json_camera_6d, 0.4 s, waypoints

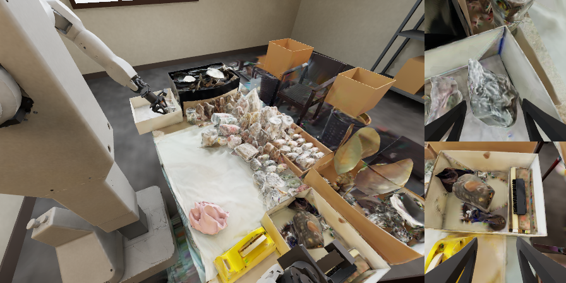R 251 317 428, 59 30 75, 46 64 -62, 49. L -298 -201 1076, 58 55 60, 6 71 -71, 71. Camera 721, 0 -69 -72
{"right": {"position": [0.251, 0.317, 0.428], "rotation": [0.662, -0.711, -0.239, 0.461, 0.637, -0.617], "gripper": 0.049}, "left": {"position": [-0.298, -0.201, 1.076], "rotation": [0.809, -0.448, -0.380, 0.060, 0.706, -0.705], "gripper": 0.071}}

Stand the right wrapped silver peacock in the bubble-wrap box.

{"right": {"position": [0.251, 0.317, 0.428], "rotation": [0.662, -0.711, -0.239, 0.461, 0.637, -0.617], "gripper": 0.049}, "left": {"position": [-0.315, -0.235, 1.015], "rotation": [0.809, -0.457, -0.370, 0.072, 0.702, -0.709], "gripper": 0.072}}
